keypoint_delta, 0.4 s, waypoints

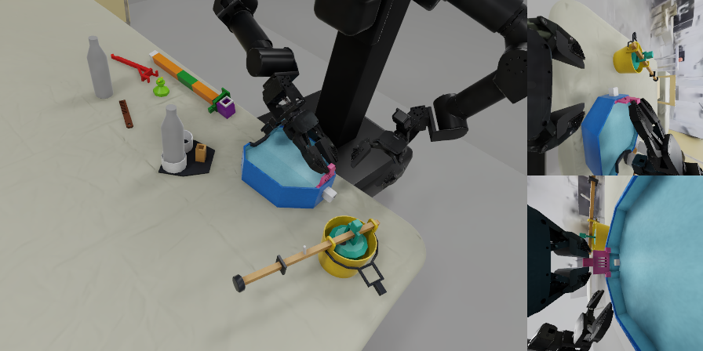R 272 721 746, 64 52 -57, 67 0 75, 22. L 400 802 790, -62 57 -54, -66 0 75, 81. Camera 865, 9 72 69, 99 -13 0

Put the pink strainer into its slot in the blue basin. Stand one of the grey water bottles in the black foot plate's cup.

R500513500513501517484501485 L500500500503500496497500503
